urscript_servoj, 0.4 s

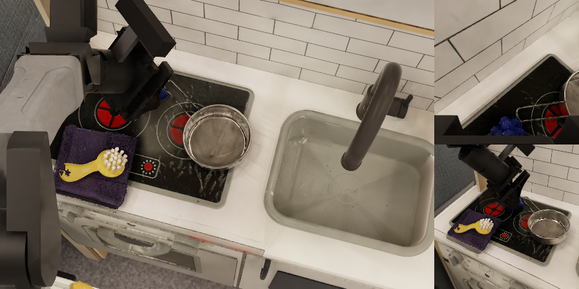R joints 15 116 75 -23 34 46, 439 46 83, 50 -44 -75, -64 -76 2, 40. Camera 84 -164 916, 34 10 -93, 27 -96 0
servoj([0.2583, 2.0263, 1.3133, -0.4004, 0.5875, 0.8086])
rq_move(118)

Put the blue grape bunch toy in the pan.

servoj([0.2354, 1.7316, 1.1964, -0.5910, 0.5824, 0.8248])
rq_move(255)
